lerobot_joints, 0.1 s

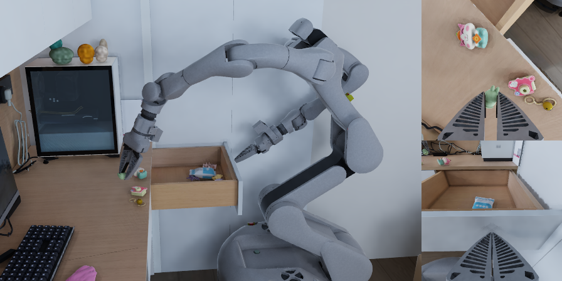R joints -132 2 3 -138 1 -1 3, 221 -243 -54, 82 0 -57, -1 -100 -1, 0. L joints -57 20 135 -71 -13 4 -45, 712 138 65, 40 3 -92, -65 71 -26, 23. Camera 561 1720 768, -10 -93 -34, -99 11 0
{"right_j1.pos": -132.0, "right_j2.pos": 2.2, "right_j3.pos": 2.8, "right_j4.pos": -138.0, "right_j5.pos": 0.8, "right_j6.pos": -0.8, "right_j7.pos": 3.4, "right_grip.pos": 0, "left_j1.pos": -56.7, "left_j2.pos": 19.8, "left_j3.pos": 134.6, "left_j4.pos": -70.9, "left_j5.pos": -13.1, "left_j6.pos": 3.5, "left_j7.pos": -45.2, "left_grip.pos": 19}

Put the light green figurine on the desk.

{"right_j1.pos": -132.0, "right_j2.pos": 2.2, "right_j3.pos": 2.8, "right_j4.pos": -138.0, "right_j5.pos": 0.8, "right_j6.pos": -0.8, "right_j7.pos": 3.4, "right_grip.pos": 0, "left_j1.pos": -51.6, "left_j2.pos": 18.8, "left_j3.pos": 134.8, "left_j4.pos": -58.9, "left_j5.pos": -11.4, "left_j6.pos": -5.0, "left_j7.pos": -44.4, "left_grip.pos": 0}
